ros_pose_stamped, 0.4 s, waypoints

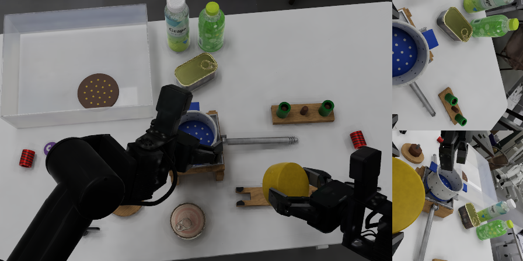R 407 -157 191, 56 65 -52, 49 -76 -43, 88. L 519 4 163, 53 -45 -72, -50 -85 16, 106. Camera 217 14 1034, 33 -1 -94, -3 -100 0
right_pose: {position: {x: 0.4074, y: -0.1566, z: 0.1909}, orientation: {x: -0.859, y: -0.144, z: -0.377, w: 0.316}}
right_gripper: {position: 0.0883}
left_pose: {position: {x: 0.5194, y: 0.0037, z: 0.1626}, orientation: {x: 0.903, y: -0.213, z: 0.332, w: 0.170}}
left_gripper: {position: 0.1064}

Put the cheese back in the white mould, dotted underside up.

right_pose: {position: {x: 0.3919, y: -0.0900, z: 0.2022}, orientation: {x: -0.739, y: -0.022, z: -0.427, w: 0.521}}
right_gripper: {position: 0.0783}
left_pose: {position: {x: 0.4714, y: 0.0125, z: 0.1839}, orientation: {x: 0.865, y: -0.100, z: 0.279, w: 0.404}}
left_gripper: {position: 0.1066}
